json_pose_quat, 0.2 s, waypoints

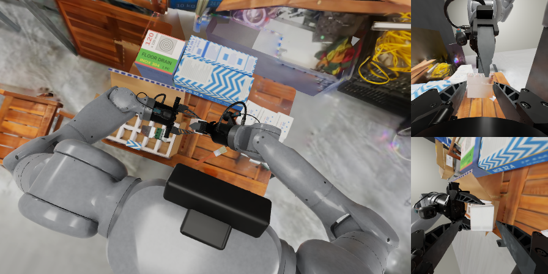R 249 112 195, 0 78 -62, 17 -61 -77, 67. L 261 125 181, 14 -95 -27, -98 -11 -14, 48. Camera 71 18 1021, 19 7 -98, 38 -92 1
{"right": {"position": [0.249, 0.112, 0.195], "rotation": [0.433, -0.897, -0.076, -0.035], "gripper": 0.067}, "left": {"position": [0.261, 0.125, 0.181], "rotation": [0.360, 0.564, -0.563, 0.486], "gripper": 0.048}}

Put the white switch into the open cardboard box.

{"right": {"position": [0.252, 0.109, 0.193], "rotation": [0.430, -0.899, -0.074, -0.038], "gripper": 0.068}, "left": {"rotation": [0.359, 0.564, -0.562, 0.486], "gripper": 0.005}}
